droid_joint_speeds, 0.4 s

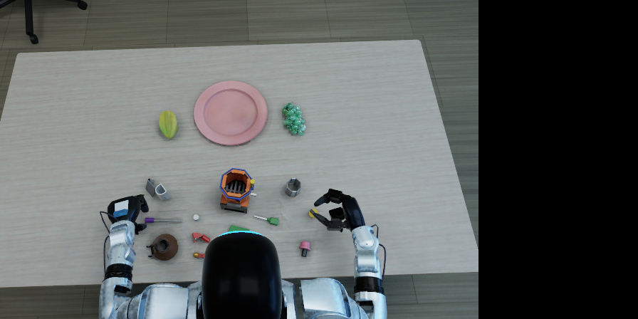R joints 4 -40 -15 -7 21 5 18, 228 -199 141, 18 98 5, 98 -18 0, 19, tips -51 70 118, -48 94 126, -62 41 42. L joints -9 43 -1 12 37 5 -4, 249 287 39, -3 -19 -98, 100 -5 -2, 33, tips 7 67 132, 8 106 130, 45 43 58. Camera -10 0 1082, 38 0 -92, -4 -100 -1

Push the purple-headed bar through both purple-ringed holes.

[0.00, 0.00, 0.00, 0.00, 0.00, 0.00, 0.00, 0.74, 0.000, 0.000, 0.000, 0.000, 0.000, 0.000, 0.000, 0.000, 0.000, -0.14, -0.13, -0.14, 0.39, 0.08, -0.14, 0.25, 0.71, 0.000, 0.000, 0.000, 0.000, 0.000, 0.000, 0.000, 0.000, 0.000]
